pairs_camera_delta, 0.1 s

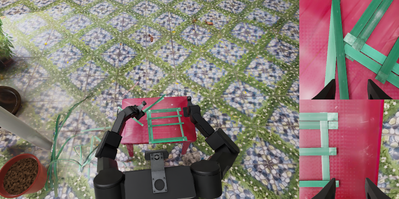R 281 100 1286, -1 21 98, 100 -8 3, 33. L -55 103 1346, 46 11 88, 61 67 -41, 35. Camera 1245, -2 -53 -85

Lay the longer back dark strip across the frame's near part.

R: position x=+0 y=+0 z=+0 grip=+1 | L: position x=-9 y=-5 z=+15 rotation rx=-0.7 ry=-2.4 rz=-5.4 grip=+1
